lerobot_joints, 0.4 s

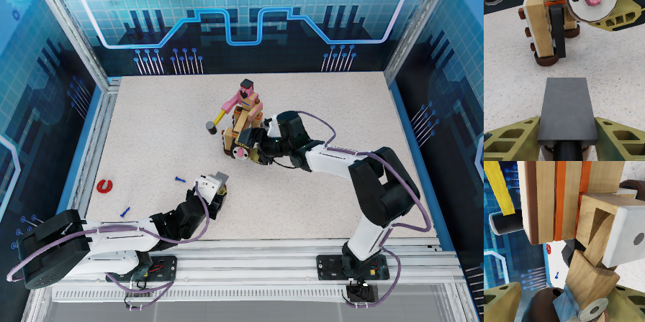R joints 29 99 53 13 -37 65, 339 6 133, 27 86 -43, -9 -42 -90, 64. L joints -62 67 11 27 -32 -11, 222 92 91, 83 -38 -41, -45 -89 -7, 38. Camera -165 -2 933, 49 1 -87, -1 -100 -2
{"right_j1.pos": 29.1, "right_j2.pos": 99.3, "right_j3.pos": 53.2, "right_j4.pos": 13.3, "right_j5.pos": -37.3, "right_j6.pos": 65.3, "right_grip.pos": 69, "left_j1.pos": -61.6, "left_j2.pos": 66.7, "left_j3.pos": 11.4, "left_j4.pos": 26.7, "left_j5.pos": -32.4, "left_j6.pos": -11.4, "left_grip.pos": 41}

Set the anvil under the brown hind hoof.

{"right_j1.pos": 29.1, "right_j2.pos": 99.3, "right_j3.pos": 53.2, "right_j4.pos": 13.3, "right_j5.pos": -37.3, "right_j6.pos": 65.3, "right_grip.pos": 69, "left_j1.pos": -68.2, "left_j2.pos": 77.9, "left_j3.pos": 13.8, "left_j4.pos": 42.5, "left_j5.pos": -43.7, "left_j6.pos": -15.5, "left_grip.pos": 24}
